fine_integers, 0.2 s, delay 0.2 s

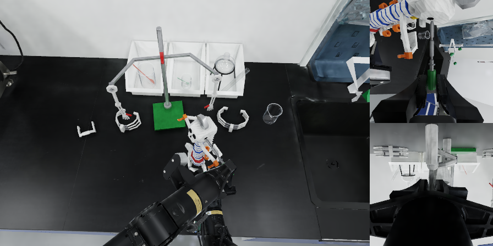R 392 -69 91, 97 14 -20, -14 99 -1, 8. L 331 -102 309, 61 -63 -48, 26 -42 87, 12. Camera 170 -13 839, 47 2 -88, 4 -100 0
39227,-6851,9134,-1296,17689,945,794,33091,-10152,30923,20033,6893,5265,1191

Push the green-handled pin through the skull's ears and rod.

39216,-6840,9135,-1300,17688,946,0,33207,-10240,30604,20060,6891,5272,0
